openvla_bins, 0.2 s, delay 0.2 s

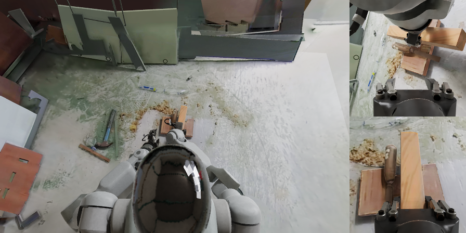R 35 84 1534, 10 -11 99, 98 16 -9, 44. L -105 109 1407, 18 -34 92, 19 93 30, 63. Camera 1506, 2 -42 -91

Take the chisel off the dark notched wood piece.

141 111 101 115 110 83 0 140 115 140 130 115 176 164
